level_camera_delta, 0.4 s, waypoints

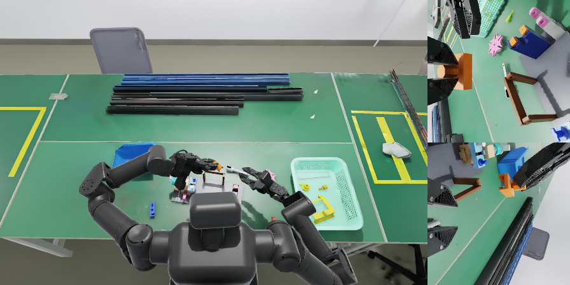R 141 1161 568, -66 40 64, 64 -16 75, 29. L -3 1103 580, 61 69 38, -66 19 73, 20. Camera 1384, 0 84 54, 100 1 0

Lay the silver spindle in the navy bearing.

R560610563483469500499 L423502495469455489480
